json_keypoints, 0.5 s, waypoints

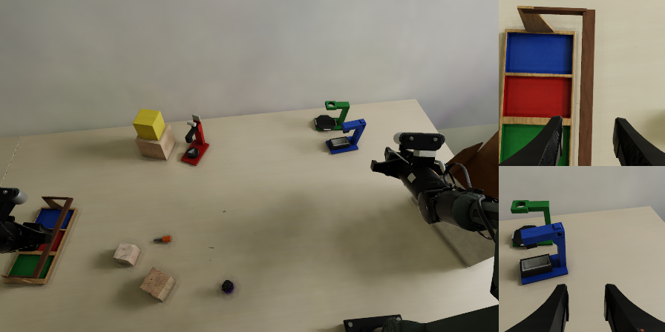R 395 -431 167, 87 -16 -47, -17 -99 2, 31. L 282 409 123, 42 -5 -91, -13 -99 -1, 39. Camera 4 -34 723, 57 -5 -82, -9 -100 0
{"right": {"points": [290.4, -411.7, 223.1, 399.0, -405.5, 166.3, 390.5, -455.9, 167.5]}, "left": {"points": [231.2, 414.4, 232.2, 277.6, 379.5, 123.0, 285.5, 438.4, 123.7]}}

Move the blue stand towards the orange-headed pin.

{"right": {"points": [413.0, -445.7, 140.2, 513.4, -406.5, 81.5, 520.3, -457.8, 82.0]}, "left": {"points": [231.2, 414.4, 232.1, 277.5, 379.2, 122.9, 285.5, 438.7, 123.6]}}
